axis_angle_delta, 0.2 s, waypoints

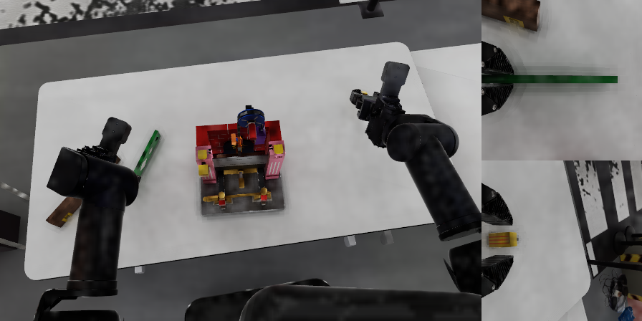R 591 -400 71, 69 -28 -67, -38 -93 -1, 38. L 482 295 35, 22 -14 -97, -53 -85 0, 10. Camera 141 58 925, 35 -7 -93, -19 -98 0

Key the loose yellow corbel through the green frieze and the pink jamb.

right position: 1.0 -0.3 -2.3; rotation: -0.10 0.14 0.99 2.2; gripper: 3.8
left position: -0.1 0.0 0.0; rotation: 0.13 0.99 0.07 0.5; gripper: 0.0
